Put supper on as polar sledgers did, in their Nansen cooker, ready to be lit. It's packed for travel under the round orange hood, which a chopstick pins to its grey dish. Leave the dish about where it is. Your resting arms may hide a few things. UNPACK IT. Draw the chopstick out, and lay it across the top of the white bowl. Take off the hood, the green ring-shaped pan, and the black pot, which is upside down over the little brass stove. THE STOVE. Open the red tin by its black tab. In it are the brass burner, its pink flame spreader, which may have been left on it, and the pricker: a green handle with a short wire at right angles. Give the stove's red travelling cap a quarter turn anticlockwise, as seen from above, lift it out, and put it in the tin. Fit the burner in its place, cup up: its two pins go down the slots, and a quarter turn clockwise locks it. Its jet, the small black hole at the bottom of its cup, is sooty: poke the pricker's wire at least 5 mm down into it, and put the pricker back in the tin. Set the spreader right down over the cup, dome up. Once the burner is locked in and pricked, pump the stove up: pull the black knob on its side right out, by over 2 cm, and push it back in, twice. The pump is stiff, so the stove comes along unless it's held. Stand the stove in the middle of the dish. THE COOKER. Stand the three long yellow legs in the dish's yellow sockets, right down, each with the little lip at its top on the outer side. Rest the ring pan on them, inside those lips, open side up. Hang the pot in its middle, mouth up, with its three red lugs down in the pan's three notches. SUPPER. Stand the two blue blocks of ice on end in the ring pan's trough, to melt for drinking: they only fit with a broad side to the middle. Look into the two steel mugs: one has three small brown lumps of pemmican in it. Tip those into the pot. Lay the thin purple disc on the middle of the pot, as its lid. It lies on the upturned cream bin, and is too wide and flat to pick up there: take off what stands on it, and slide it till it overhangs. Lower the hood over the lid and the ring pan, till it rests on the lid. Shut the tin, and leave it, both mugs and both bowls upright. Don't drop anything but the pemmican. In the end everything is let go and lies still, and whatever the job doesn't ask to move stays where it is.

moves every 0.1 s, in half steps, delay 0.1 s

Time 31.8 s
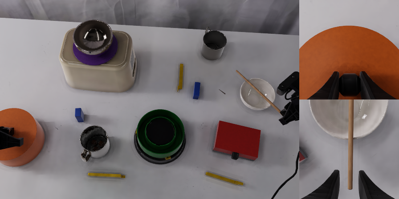C564 R604722348484597518579502562023 L392721333507579560599500489024

L500518496
L498518496496496498523
L498518496496496496523
L498518494496496496518
L500518494496496496500
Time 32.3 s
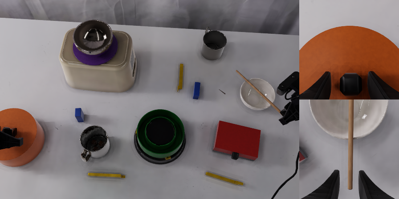C564 R604722348484597518579502562023 L391721333506579560599500489045

L500518496
L500518496
L500518496496496496500
L500518494496496496500
L500518494496496496500
L500518496496496496500
L500518496496496496500
L500518494496496496500
L500518494496496496500
L502518496496496496500
L500518496496496496500
L502518496496496496500
L502518494496498496500
L502518494496498496500
L502518496496496496500
L500518496496496496500
L508480495496496496500
L518444495496498494500
L544446499491502493500
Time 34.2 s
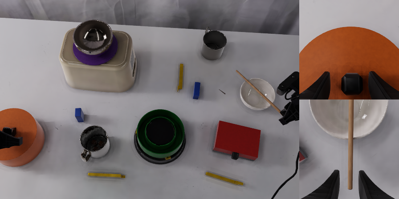C564 R604722348484597518579502562023 L391717333505579561600501490045

L574468499489506489500
L590492500485508487500
L568502497487506489500
L566504497487506491500
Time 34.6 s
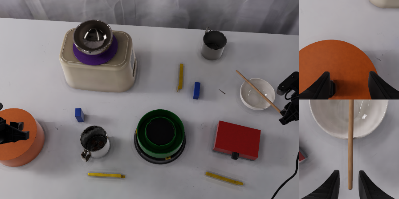C564 R604722348484597518579502562023 L403711334511582557599497485045

L572502501487506493500
L586500502485508491500
L564504500487506493500
L564506500488506495500
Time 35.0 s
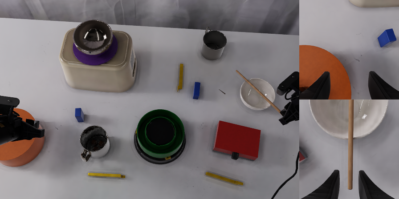C564 R604722348484597518579502562023 L415710334516584552598493480045

L572506499486508495500
L584504502486510495500
L562506500488506497500
L562508500486506499500
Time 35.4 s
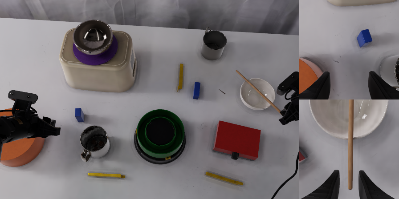C564 R604722348484597518579502562023 L427709335521586546596491475045

L570508501486506499500
L584510502484508499500
L562516500484506499500
L562518500484504501500
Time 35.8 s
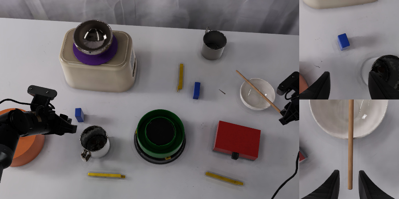C564 R604722348484597518579502562023 L439707335523588541595490470045

L570520501484504503500
L582520502484504505500
L560520500486502505500
L558520500488500505500
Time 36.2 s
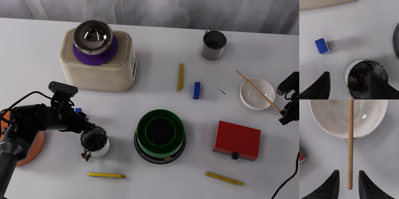C564 R604722348484597518579502562023 L451707336522591536594490467045

L566520501488500505500
L580522502488502507500
L560522502490500507500
L560522502492498507500
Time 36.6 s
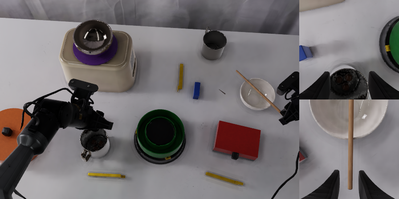C564 R604722348484597518579502562023 L462708337521592532593491465045

L566524503493496509500
L580526504493496509500
L558524502494496506500
L558526502496494506500
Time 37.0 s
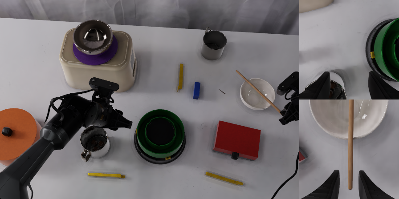C564 R604722348484597518579502562023 L474709337518593531594493466045

L562528504497494508500
L567528505497492508500
L558528504499492508500
L534526502498494506500
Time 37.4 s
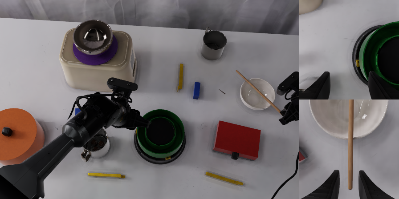C564 R604722348484597518579502562023 L484710338515593532595496469045

L526528500498494506500
L524530502498496506500
L524532502498496504500
L522532500498496504500
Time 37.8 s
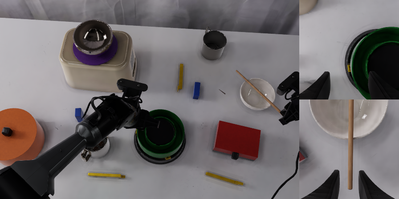C564 R604722348484597518579502562023 L489712339513593534596497471045

L518530501498496504500
L518526503
L518526503
L518526503500498504500
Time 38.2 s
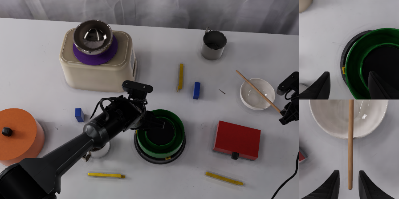C564 R604722348484597518579502562023 L491713339512593534596498472045

L516526503
L510522503
L506520502
L504518502
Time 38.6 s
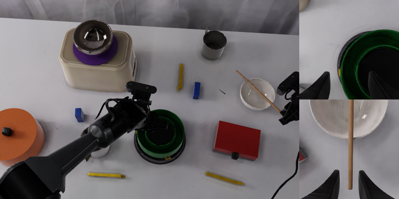C564 R604722348484597518579502562023 L493714339511593534596499473045

L502518502
L502518502
L502518502
L502518502
L502518502
L502516502
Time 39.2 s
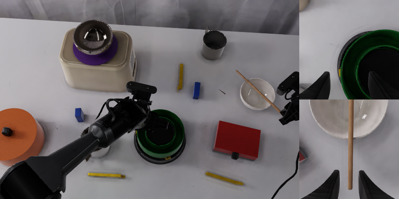C564 R604722348484597518579502562023 L493715339510594534596500473045

L504510502
L502504502
L502502500
hold
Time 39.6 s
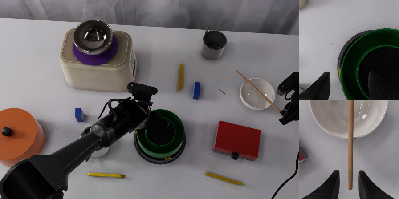C564 R604722348484597518579502562023 L493716339509594534596500473045

hold
L502526502
L502546502
L500556500
L500556498
L500546498
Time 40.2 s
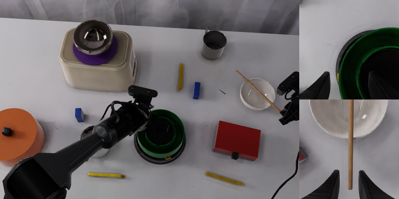C564 R604722348484597518579502562023 L493723339510594534596500473045

L500534498
L498522498
L498512496
L498508496
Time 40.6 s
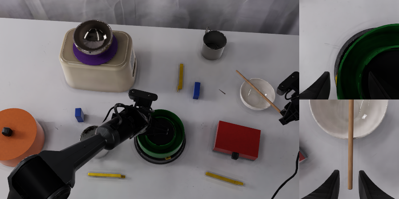C564 R604722348484597518579502562023 L493727339510593534596500473045

L498506496
L498506496498500500460
L498508496498500500460
L496508496498500500470
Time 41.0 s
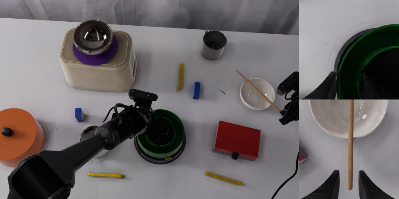C564 R604722348484597518579502562023 L493727340510593534596500473029

L498506496498500500471
L498506496498500500471
L498506496498500500471
L496488496
L496470496
L496472496
L498476498
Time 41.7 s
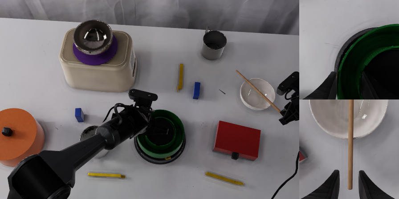C564 R604722348484597518579502562023 L493726339509594533596501473029

L500478500
L500478502
L500478502
L500478502
L500478502
L500478502
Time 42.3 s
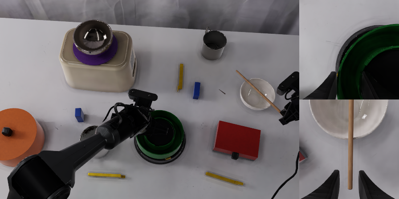C564 R604722348484597518579502562023 L493726339508594533596501473029

L502482502
L502486502
L502492502
L502494502
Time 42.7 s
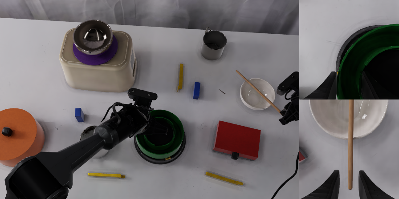C564 R604722348484597518579502562023 L493724338509594533596500472029

L502496502
L502496502
L502496502
L502496504
L502498502
L504498502
L504498502
L502498502
L502498504
R484478495507512510500 L502458504
R469454492511524519500 L502420502
R455438489514534527506 L508398501497492488490
R451432489514536533506 L516396501494488476490
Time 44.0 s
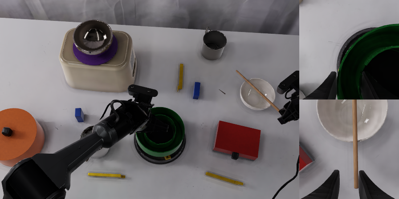C564 R600716347479595523583505555025 L493714339510594533596499473029

R451434487512538535506 L522418498490482465490
R451434487511536537500 L526436498487480461490
R451434487511536539500 L528446500485480457490
R451432485511534539500 L532448502485482455490
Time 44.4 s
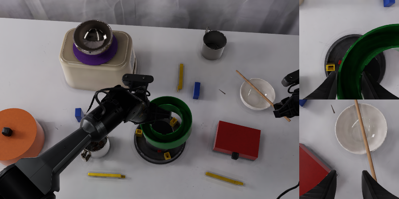C564 R593704346469588536591516539031 L497703338525593528596479484029

R449432485511532541506 L532444502485482455490
R449430485509532541506 L534440504485482455490
R449428485509530543506 L536438504485484453490
R449428485509528543500 L536436504485484453490
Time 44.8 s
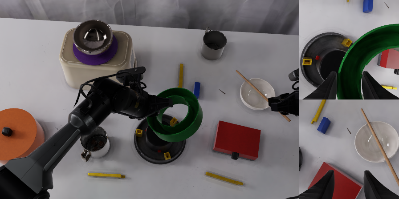C564 R584692344459578548591533524037 L502695338544587523590456498029

R449426485509526545505 L536434504485484453490
R449426485507524548500 L536434504485484453490
R447424486507522548505 L536432504483486453490
R447422486507520550500 L536430506483486451490
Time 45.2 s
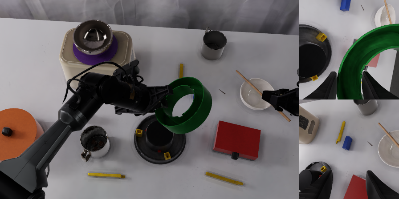C564 R576679342450564559584553514043 L507686338561577518576436511029

R447422486507518550505 L536428506483488451490
R445420488506516552500 L536428506483488451490
R445420486504512552505 L534428506483488453490
R443420486504508552500 L534426506481488453490
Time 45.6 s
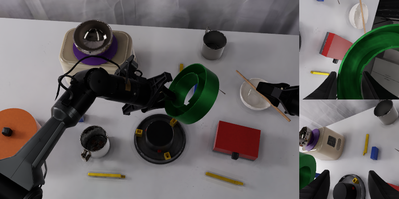C564 R568666340442547567569572509048 L512677338577562515558422523029

R441420484504504552505 L534424506481490451490
R441420484502502554500 L532424506481490451490
R443420484500498554506 L533426508479492451490
R443420484500496554500 L533430508477492451490
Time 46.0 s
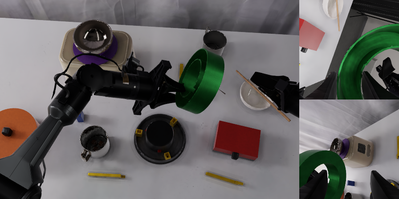C564 R558652337434528569547588509055 L518666337589543513536414535029

R443420484498492552505 L531434508477492453490
R445420484498490552500 L531438510475494454490
R449424485497488548505 L525474510480494465490
R457428487497486542500 L517504511484496475490
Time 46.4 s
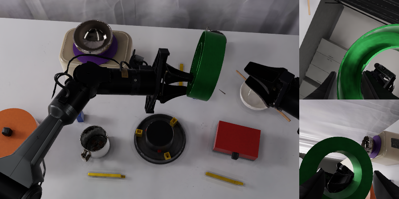C564 R549641335426510566521597509060 L522655338597522512514412546029

R465440488498488534500 L511524511491496485490
R468458498500492524500 L509522509493498492490
R469474510499494516500 L506512506496498494490
R473484516499498510500 L506504502
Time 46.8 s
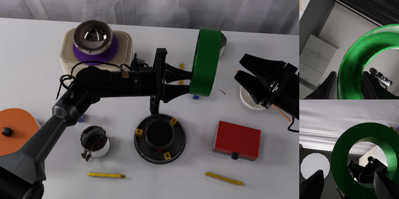C564 R542633333421499561506599509062 L523658339597518514509414550029

R481490521499500508500 L506500502
R490496525499502508500 L506500502
R492498525498502506500 L506500502
R492498525498502506500 L506500502
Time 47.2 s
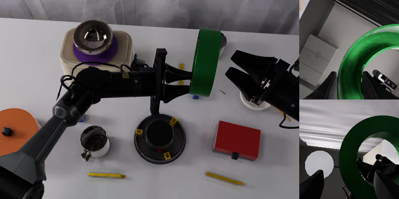C564 R539631335420497560504599510062 L523659339597517514508414550029

R490498523498500506500 L504500502
R492498523496500506500 L504500502
R497500520496502506500 L504500502
R501500516 L504502502
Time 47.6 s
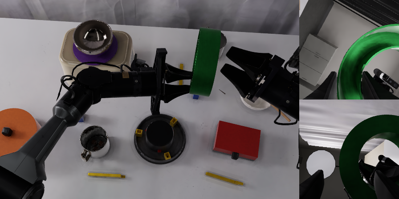C564 R537630336420497560503600509062 L523658339598517514507414550029

R503502514 L504502502
R505504514 L504502502
R505504514 L504502502
R505504514 L504502502
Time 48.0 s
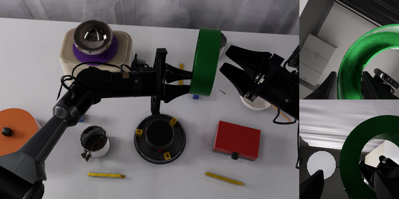C564 R537630336420496560502600509062 L523658339598516514507414550029

R505504514 L504502502
R505504514
R505504512
R503502510
R503502508
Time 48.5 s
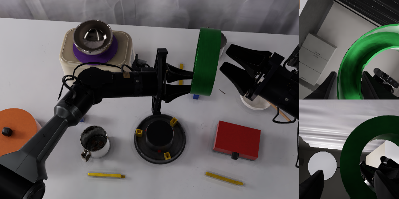C564 R537630337421496561501600509062 L524659339598516514507414551029

R502502506
R502502506
R500500504
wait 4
R491500511
R483500517500502498500
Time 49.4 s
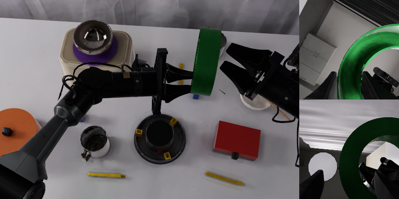C564 R537631338421496561501600508062 L524658339598516514507414551029

R481498521
R483498519
R491502513
R491506511
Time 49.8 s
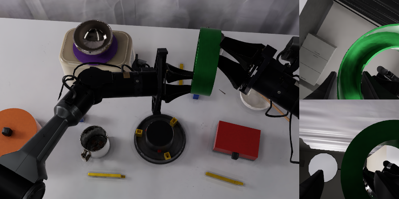C564 R533630341421495561501600509062 L524658339598516514507414551029

R489506511
R487504511
R487504511
R491504509
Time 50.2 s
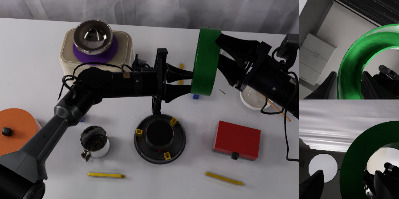C564 R531630343421495561501600509062 L524658339598516514507414551029

R494506506
R498506502
R500504500
R500504500
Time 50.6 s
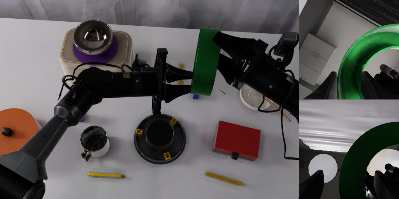C564 R531630343421495562501600508062 L524658339598516514507414551029

R500504500500502496460
R500506500500502496460
R500506500500500496460
R500500498500500498470
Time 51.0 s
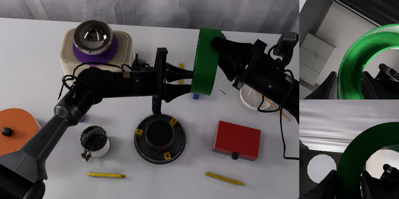C564 R531630344422496562501600508030 L524658340598515514506414550029

R500500498500500498470 L500504498
R500500498500500498470
hold
hold
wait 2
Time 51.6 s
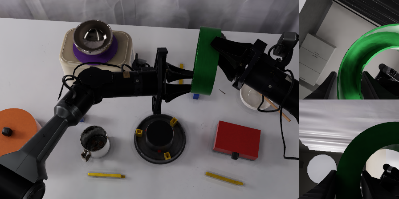C564 R531630344422496562501600508030 L524658340598515514506414550029

R500500498502500498526
R500500498502500498526
R500500498502500498522
hold
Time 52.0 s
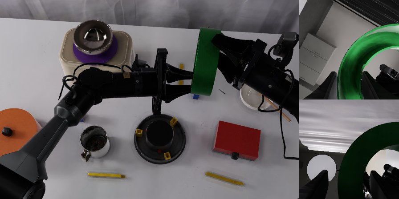C564 R531630344422497562502600507054 L524659339598516514507414551029

hold
hold
hold
hold
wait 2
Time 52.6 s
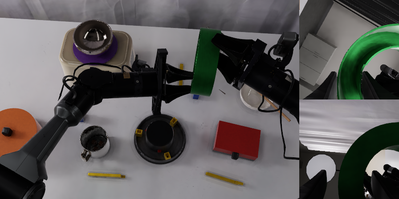C564 R531630344422497562502600508055 L524659339598516514507414551029

hold
R517500485
R534502470
R547502459
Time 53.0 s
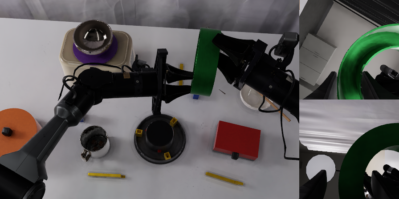C564 R533630343422497563503600508055 L524659339598516514507414551029

R551504454
R534502468 L477486484506498504490
R517502481 L456474467513496507490
R503502490 L439464454517494509490
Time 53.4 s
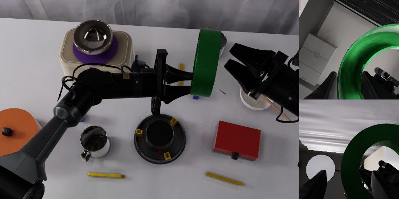C564 R539630338422497563503600509055 L522658337597517514508413549029

R502502494 L450470467513494507490
R502502496 L446474470513492507490
R502502496 L440478466513490509490
R502502496 L429478461515488511490
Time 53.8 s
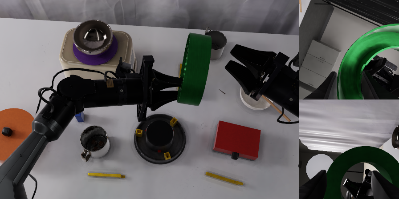C564 R539630337422497563503600509055 L513652330596520519511409540029

R502500496 L448482472513490507490
R502500496 L444484474513488509490
R502500496 L436486472515486511490
R502500496 L424486471519482513490
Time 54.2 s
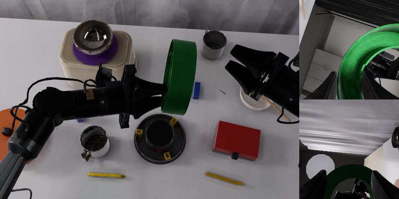C564 R539630337422497563503600509055 L503647325594523526514406531029

R502500496 L418486472521478515490
R502500496 L416490474521476517490
L429494481517478515490
L425500487517474515490
